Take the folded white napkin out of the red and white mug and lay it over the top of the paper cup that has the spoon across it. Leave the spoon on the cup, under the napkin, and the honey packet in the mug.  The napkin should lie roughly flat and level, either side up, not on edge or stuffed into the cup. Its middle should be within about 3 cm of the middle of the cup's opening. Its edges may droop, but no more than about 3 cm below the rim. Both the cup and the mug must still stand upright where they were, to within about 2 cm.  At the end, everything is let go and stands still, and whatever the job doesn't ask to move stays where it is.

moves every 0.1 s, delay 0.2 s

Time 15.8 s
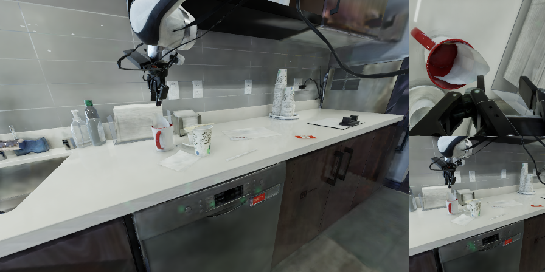C518 R448511407470591529439458567046e553450302

R501499502500502497500
hold
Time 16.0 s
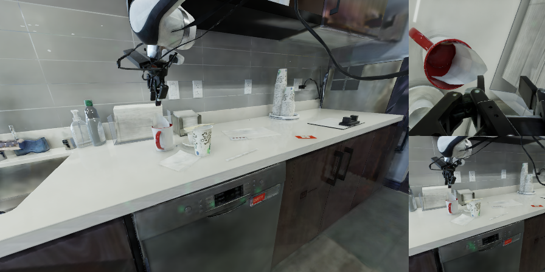C518 R448510407470591529439458568046e552451303

hold
hold
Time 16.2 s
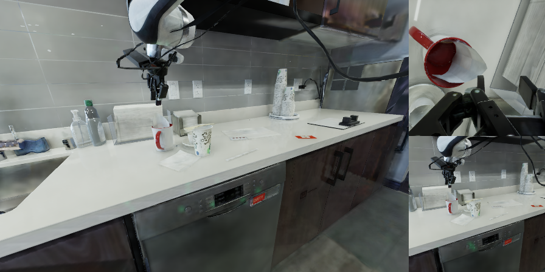C518 R448510407472591529439459568046e552451303

hold
hold
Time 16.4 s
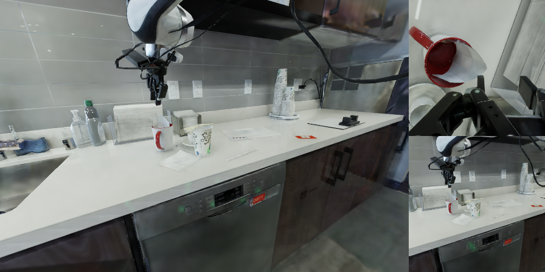C518 R448510407472591530439459568046e551452303

hold
hold
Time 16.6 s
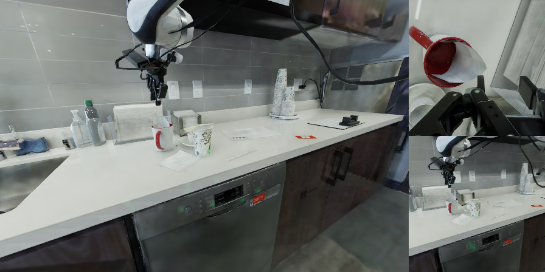C518 R448511408472591530439460569046e551452303

hold
R499509500498499499500
R497518502496499497500
R496531502494499495500
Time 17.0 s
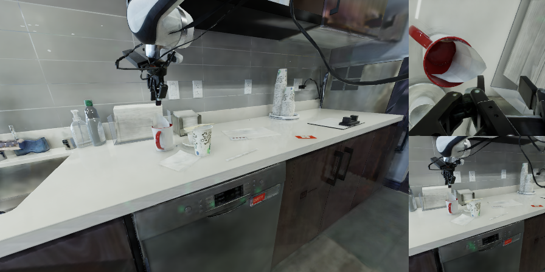C518 R448511408473592529439460569046e551453303

R494540503493498493500
R493541504495498495491
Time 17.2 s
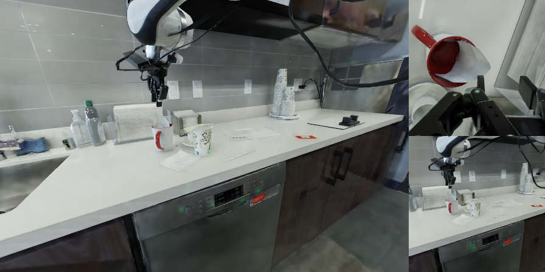C518 R449514407476593526439464570046e550455304

R493539505498498498491
R494529506500498500490
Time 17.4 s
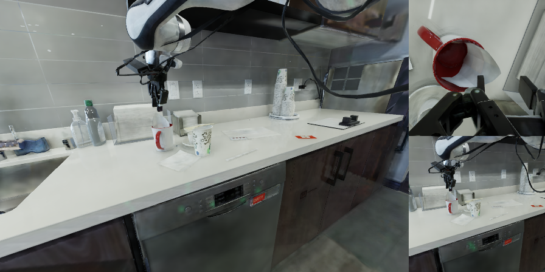C518 R448521407479595523438469572044e547460306

R496520505
R496508505501498501486
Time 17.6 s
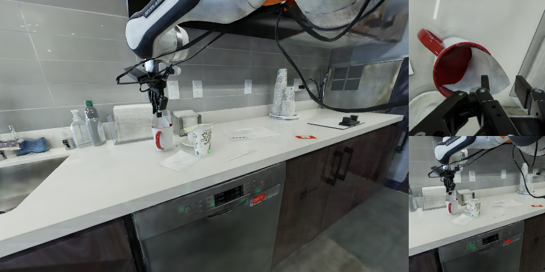C518 R448527407481596521437471572036e546464307

R496501505502498502488
R496498504502498502478
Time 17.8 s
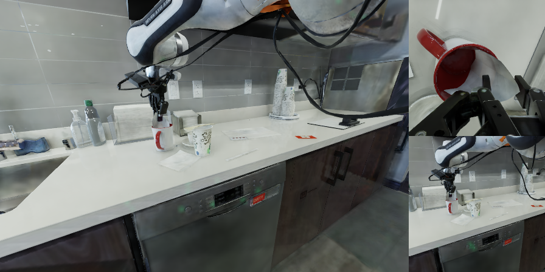C518 R448529407481596521437472572032e546465307

R496497504502498502487
R496498503502498502478
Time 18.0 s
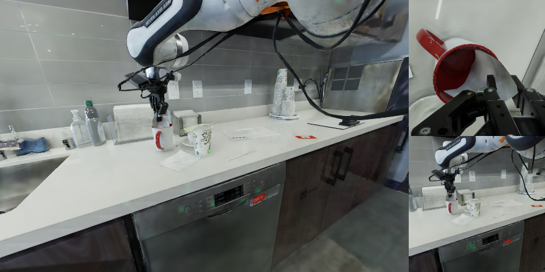C518 R448529407481596521437472572022e546465307

R496498503502498502487
R496499503502498502490
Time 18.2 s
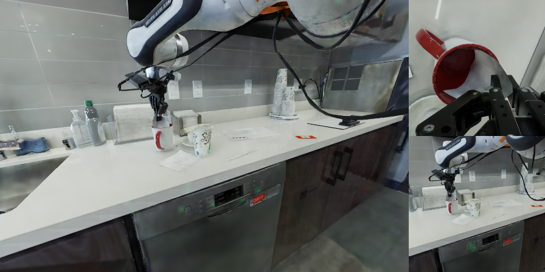C518 R448529407481596521437472572009e546465307

R497499503502498501500
R497500502
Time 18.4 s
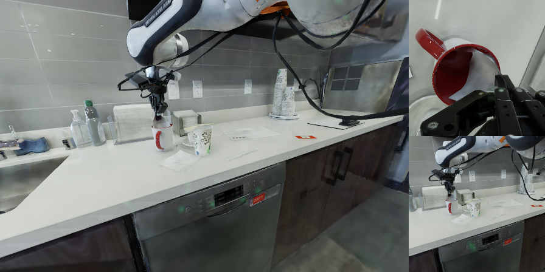C518 R448529407480596521437471572002e546465307

R498500501
hold
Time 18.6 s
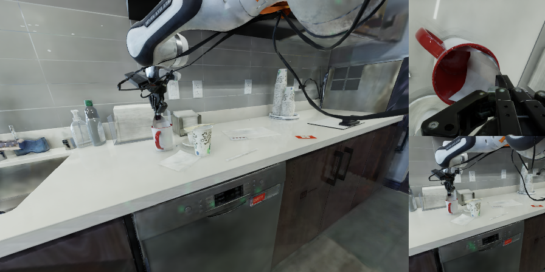C518 R447528408480595522437470572002e545465307

hold
hold
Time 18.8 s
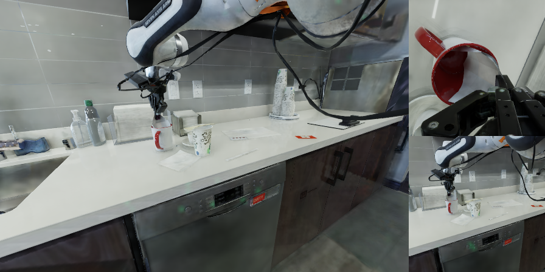C518 R447528408480595523436470571002e545465307

R501502499
R501502499
